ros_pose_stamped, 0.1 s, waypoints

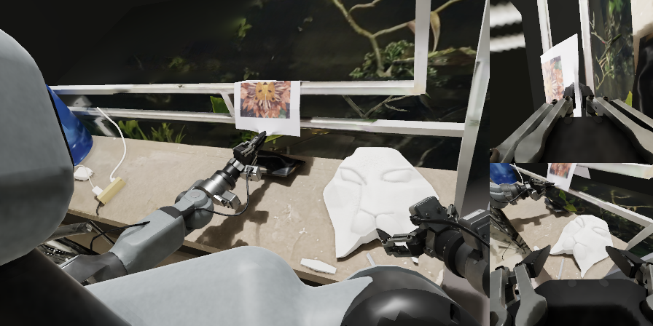R 302 -322 190, 79 24 -57, 29 -96 -1, 100. L 692 -82 158, 70 -71 1, 4 3 -100, 8. Camera -75 -183 848, 69 17 -70, -9 -94 -32
right_pose: {position: {x: 0.3019, y: -0.3220, z: 0.1903}, orientation: {x: -0.876, y: -0.127, z: -0.459, w: 0.070}}
right_gripper: {position: 0.1004}
left_pose: {position: {x: 0.6922, y: -0.0820, z: 0.1578}, orientation: {x: -0.251, y: 0.657, z: -0.651, w: 0.286}}
left_gripper: {position: 0.0079}

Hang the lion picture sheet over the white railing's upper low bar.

left_pose: {position: {x: 0.6972, y: -0.0841, z: 0.1538}, orientation: {x: -0.251, y: 0.657, z: -0.649, w: 0.291}}
left_gripper: {position: 0.0000}
